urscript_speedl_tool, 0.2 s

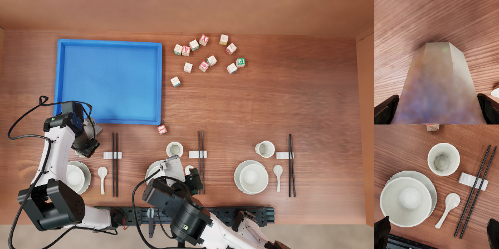R -13 734 -109, -9 95 30, 95 -1 30, 89. L -380 888 -25, -21 92 -34, 87 1 -50, 63. Camera 940, 3 100 8, 100 -3 0

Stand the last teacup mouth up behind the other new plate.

speedl(in_tool([0.000, 0.000, 0.000, 0.00, 0.00, 0.00]), a=5) # right
rq_move(4) # right
speedl(in_tool([0.003, 0.002, -0.001, 0.00, -0.01, 0.02]), a=5) # left
rq_move(191) # left
